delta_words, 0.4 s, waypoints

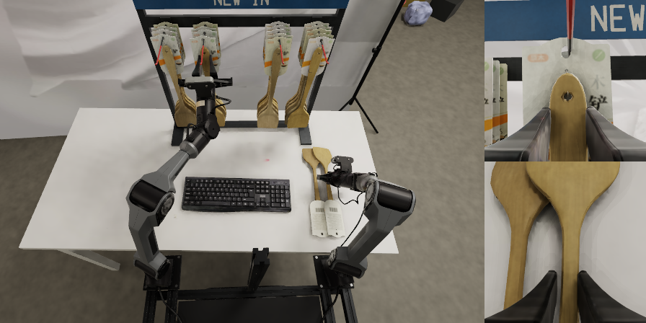R 367 989 511, -19 84 51, 98 21 2, 15. L -112 537 682, -3 -41 91, 100 0 3, 27. Camera 1016, 0 86 51, 100 0 0

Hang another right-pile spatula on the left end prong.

R left 14 up 49 near 13 tipaway 2 cw 6 tipleft 7 close 15 L right 1 down 1 away 17 cw 1 open 23
